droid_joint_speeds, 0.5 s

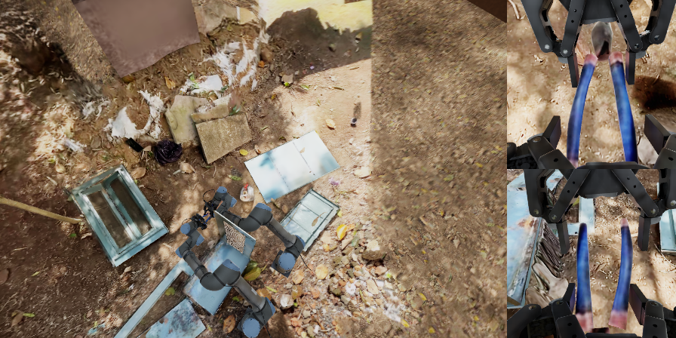R joints -94 -145 -75 -47 140 -85, 765 -232 302, 10 76 -64, 99 -13 0, 60. L joints -102 -148 -56 -58 63 85, 774 -180 312, 1 -47 -88, -99 15 -9, 87. Camera 129 15 2518, 22 -35 -91, -85 -53 0

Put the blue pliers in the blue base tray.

[0.00, 0.00, 0.00, 0.00, 0.00, 0.00, 0.77, -0.01, -0.02, 0.02, 0.00, 0.01, -0.01, 0.46]
